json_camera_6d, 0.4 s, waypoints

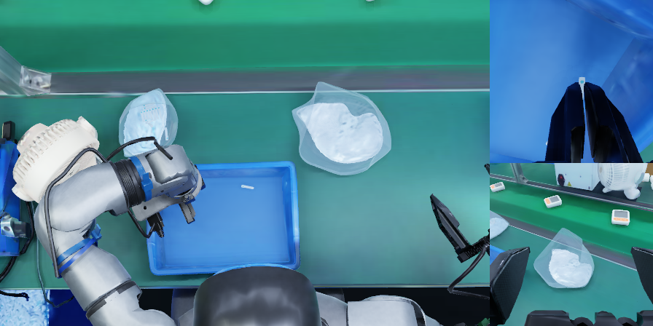R 283 31 711, -47 -77 44, 88 -45 14, 82. L -97 48 943, 0 19 98, -43 -89 17, 3. Camera 971, 0 -19 -98
{"right": {"position": [0.283, 0.031, 0.711], "rotation": [-0.093, -0.448, -0.889, 0.880, -0.455, 0.137], "gripper": 0.082}, "left": {"position": [-0.097, 0.048, 0.943], "rotation": [-0.902, 0.425, -0.077, -0.432, -0.885, 0.172], "gripper": 0.003}}

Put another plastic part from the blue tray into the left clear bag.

{"right": {"position": [0.283, 0.031, 0.711], "rotation": [-0.094, -0.448, -0.889, 0.880, -0.455, 0.136], "gripper": 0.082}, "left": {"position": [-0.113, 0.010, 0.859], "rotation": [-0.602, 0.798, 0.032, -0.788, -0.600, 0.136], "gripper": 0.000}}
